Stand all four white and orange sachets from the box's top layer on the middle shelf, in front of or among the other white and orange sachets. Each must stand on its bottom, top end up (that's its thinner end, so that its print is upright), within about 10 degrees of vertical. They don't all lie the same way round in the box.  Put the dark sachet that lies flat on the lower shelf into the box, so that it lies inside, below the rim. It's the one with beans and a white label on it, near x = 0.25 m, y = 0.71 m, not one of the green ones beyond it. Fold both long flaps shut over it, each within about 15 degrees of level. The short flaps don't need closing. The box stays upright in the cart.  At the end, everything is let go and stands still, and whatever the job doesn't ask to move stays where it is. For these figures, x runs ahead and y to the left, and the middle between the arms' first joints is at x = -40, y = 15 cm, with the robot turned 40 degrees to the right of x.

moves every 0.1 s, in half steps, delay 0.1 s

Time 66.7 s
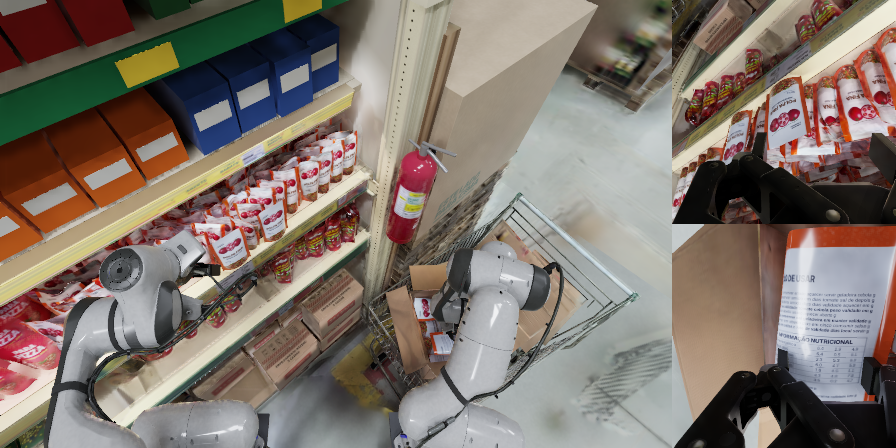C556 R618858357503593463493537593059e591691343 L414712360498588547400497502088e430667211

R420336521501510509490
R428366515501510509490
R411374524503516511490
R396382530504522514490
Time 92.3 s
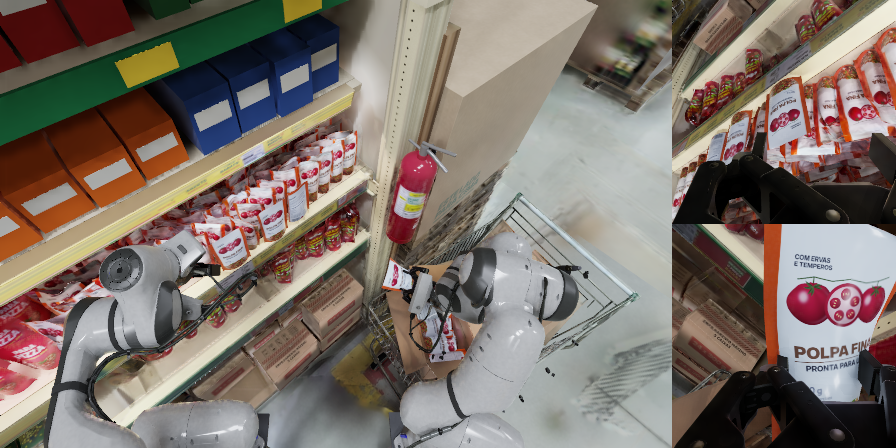C556 R556812406441551562534446577059e589668329 L414712360498588547400497502088e430667211

R379362533519514552490
R384362541515516551490
R392362552512518548490e466464475
R398364558510518547490e463466478
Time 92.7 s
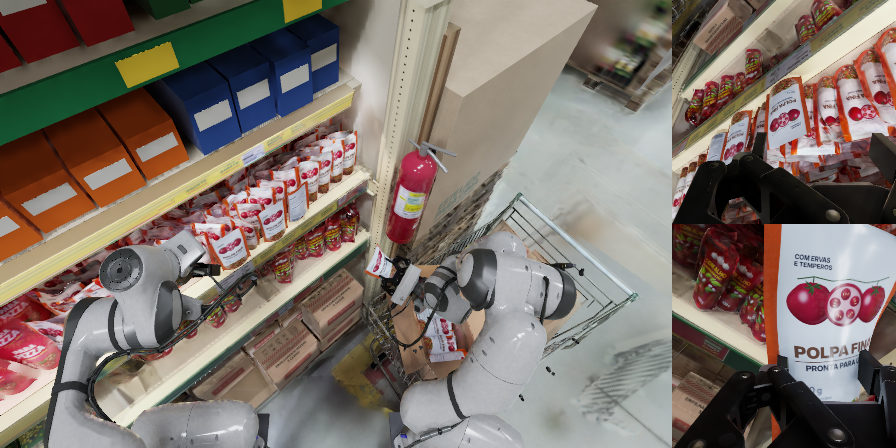C556 R538798413434531569553454571059e587667329 L414712360498588547400497502088e430667211

R405366571507520544490
R406370580503520543490
R409372589500520540490
R411372596498520539490
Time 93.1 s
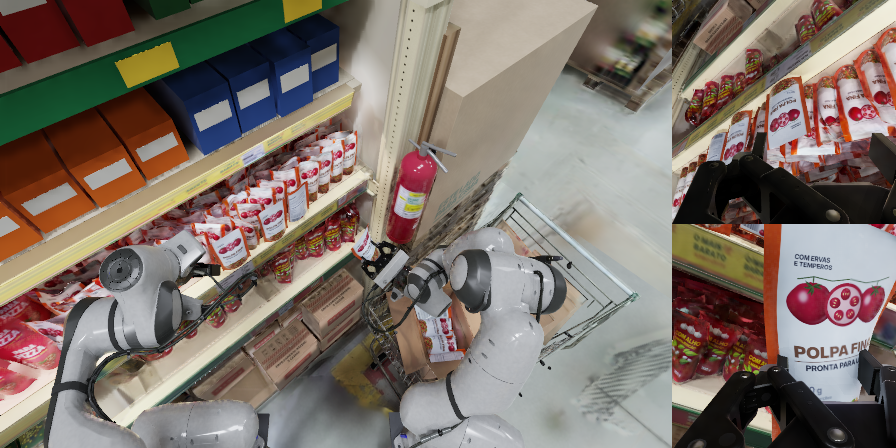C556 R523784425436516575569468565059e582666329 L414712360498588547400497502088e430667211

R416376600497520537490
R418382600495520536490
R420388603495520536490
R419394605493520536490
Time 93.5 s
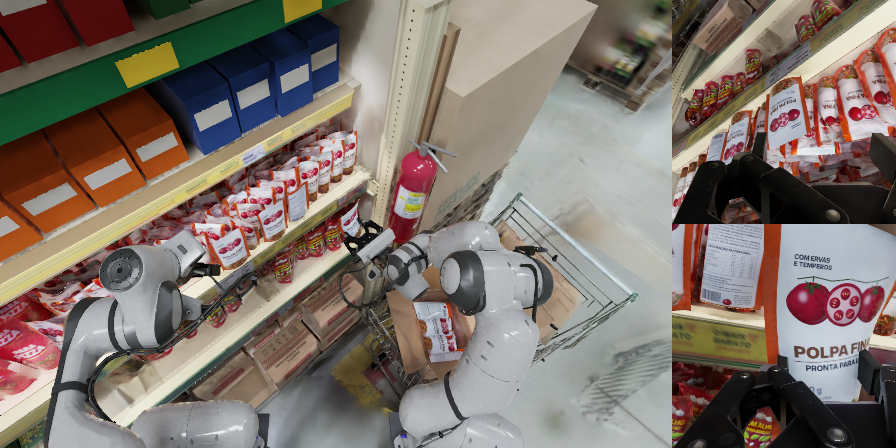C556 R510768441442507581580485558059e577666331 L414712360498588547400497502088e430667211

R427418599495516528490
R436438591497514522490
R443454587499512516490
R460466567498510512490
